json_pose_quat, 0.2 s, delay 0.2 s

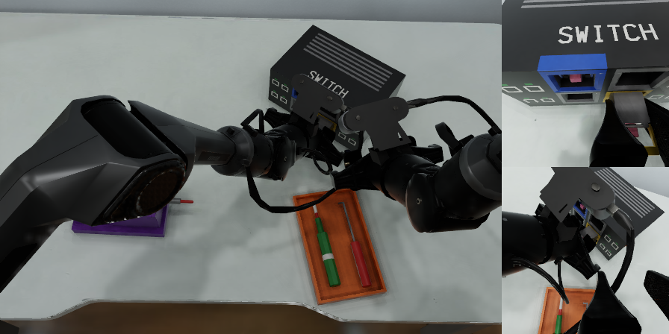R 340 -176 128, 69 9 -71, 24 -97 11, 47. L 441 -126 35, 60 -47 -65, -62 -79 -1, 30. Camera 1 0 707, 48 -1 -88, 0 -100 1
{"right": {"position": [0.340, -0.176, 0.128], "rotation": [0.005, 0.916, 0.131, 0.378], "gripper": 0.047}, "left": {"position": [0.441, -0.126, 0.035], "rotation": [0.134, 0.857, -0.298, 0.398], "gripper": 0.030}}

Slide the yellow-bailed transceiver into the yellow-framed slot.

{"right": {"position": [0.343, -0.187, 0.122], "rotation": [0.025, 0.916, 0.134, 0.378], "gripper": 0.048}, "left": {"position": [0.442, -0.125, 0.035], "rotation": [0.132, 0.858, -0.299, 0.396], "gripper": 0.046}}
